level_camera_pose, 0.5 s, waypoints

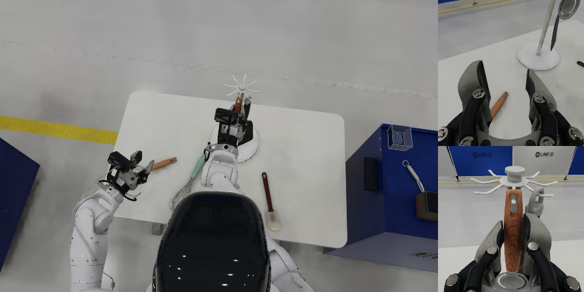R 62 918 547, 25 -2 97, 97 -4 -25, 22. L -242 1016 408, 58 14 80, 81 0 -58, 45. Camera 1292, 0 91 41, 100 0 0
R515730387525498597597496475022 L440754352558514580581500442045

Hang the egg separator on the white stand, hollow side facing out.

R516729387524498597597497475000 L439754352558514580581500442046
